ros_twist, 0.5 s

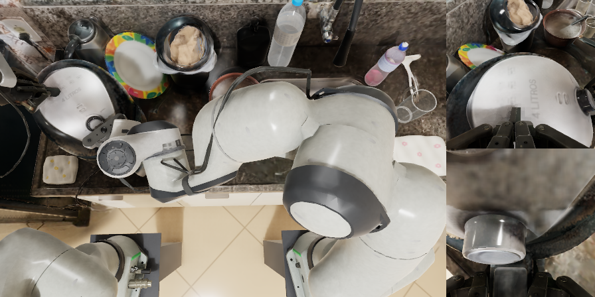R 315 272 134, 30 26 -92, 64 -77 0, 43. L 428 408 322, 35 -47 -81, -81 -58 -1, 1. Camera 71 -21 974, 29 -1 -96, -2 -100 0

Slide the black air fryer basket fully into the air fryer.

right_twist: {linear: {x: 0.007, y: 0.008, z: -0.001}, angular: {x: 0.00, y: 0.00, z: 0.00}}
right_gripper: {position: 0.003}
left_twist: {linear: {x: 0.001, y: 0.000, z: 0.000}, angular: {x: 0.00, y: 0.00, z: 0.00}}
left_gripper: {position: 0.000}
